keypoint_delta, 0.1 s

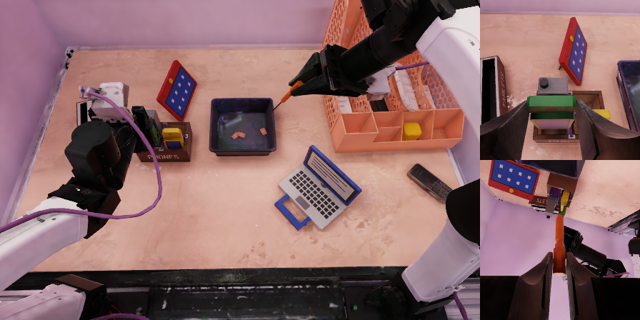R 114 429 391, -52 84 16, 9 24 -97, 13. L -226 538 392, -1 20 98, 100 -2 1, 52. Camera 701, 0 88 48, 100 0 0

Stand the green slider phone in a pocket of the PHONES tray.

R500500500501503487499497512 L500501502457502499540500500
